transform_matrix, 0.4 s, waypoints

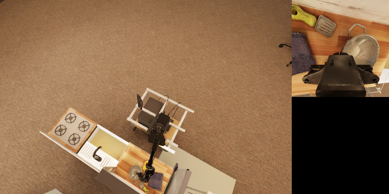R 346 45 52, 4 -24 -97, 16 -96 25, 6. Camera 329 73 1335, -38 -22 -90, -49 87 0
matrix: 0.986 0.161 0.040 0.346 0.166 -0.955 -0.244 0.045 -0.001 0.247 -0.969 0.052; gripper: 0.006

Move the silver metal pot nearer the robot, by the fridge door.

matrix: 0.907 0.409 0.102 0.285 0.421 -0.879 -0.223 -0.006 -0.001 0.245 -0.970 0.052; gripper: 0.000
